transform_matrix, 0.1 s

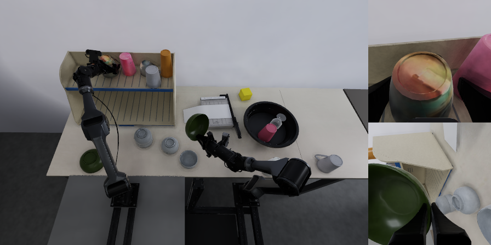R 238 -64 179, 72 64 -27, -29 -8 -95, 6. L 640 426 283, 85 -23 -47, -26 -97 1, 98. Camera -181 33 1017, 52 -2 -86, -1 -100 2
right matrix: 0.631 -0.287 0.721 0.238 -0.766 -0.083 0.637 -0.064 -0.123 -0.954 -0.272 0.179; gripper: 0.006
left matrix: 0.456 -0.258 0.852 0.640 -0.110 -0.966 -0.234 0.426 0.883 0.013 -0.469 0.283; gripper: 0.098

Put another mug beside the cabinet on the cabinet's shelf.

right gripper: 0.000
left matrix: 0.435 -0.242 0.867 0.640 -0.108 -0.970 -0.216 0.432 0.894 0.000 -0.449 0.294
